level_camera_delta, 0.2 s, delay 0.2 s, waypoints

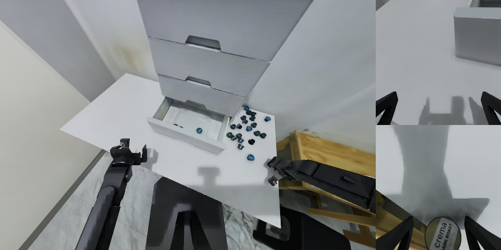R 526 641 104, 25 94 23, -68 0 74, 60. L -252 513 178, -9 54 84, 99 15 1, 99. Base. Camera 655, 2 86 51, 100 -3 0

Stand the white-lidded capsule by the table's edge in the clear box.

R500499504499501500486 L500500500500500500500 B500500500
